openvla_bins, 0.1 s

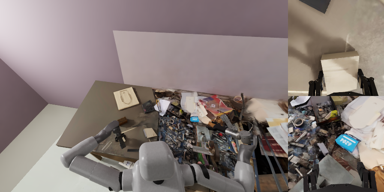R 592 256 1010, -43 -13 89, 83 -43 34, 72. L -218 412 1076, 3 67 75, -88 38 -30, 61. Camera 1095, -3 -67 -75

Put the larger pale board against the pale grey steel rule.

128 128 128 128 128 128 255 131 124 124 128 128 128 169
